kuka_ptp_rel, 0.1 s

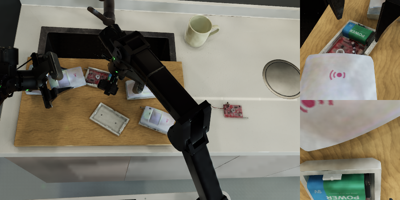R joints 32 137 135 -73 -5 146, 430 1 58, 14 23 -96, -93 38 -5, 74. L joints -5 100 67 -19 49 54, 402 136 95, 33 -79 -52, -94 -30 -13, 59. Camera -5 -6 862, 40 -14 -91, -5 -99 12

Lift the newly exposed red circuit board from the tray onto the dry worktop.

R: PTP_REL {A1 0.55, A2 -0.29, A3 -0.57, A4 1.59, A5 0.49, A6 3.94}
R: GRIP(74.3)
L: PTP_REL {A1 -0.27, A2 -2.69, A3 -4.02, A4 4.17, A5 -2.78, A6 -4.38}
L: GRIP(44.3)
